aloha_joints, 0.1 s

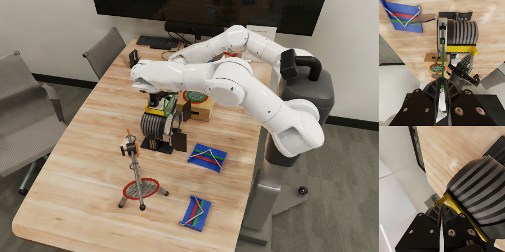R joints 12 -66 -51 -55 -131 40 -17, 623 -46 226, 36 78 -51, -64 -19 -75, 0. L joints -41 -85 71 -61 67 0 68, 515 -11 347, -1 -62 -78, 100 -1 0, 4. Camera 182 810 1042, 19 -67 -71, -96 -27 0
[-0.708, -1.487, 1.245, -1.073, 1.174, 0.007, 1.190, 0.04, 0.206, -1.144, -0.892, -0.953, -2.292, 0.700, -0.300, 0.00]

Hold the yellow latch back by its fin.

[-0.708, -1.487, 1.245, -1.073, 1.174, 0.007, 1.190, 0.00, 0.208, -1.142, -0.892, -0.957, -2.293, 0.696, -0.295, 0.00]
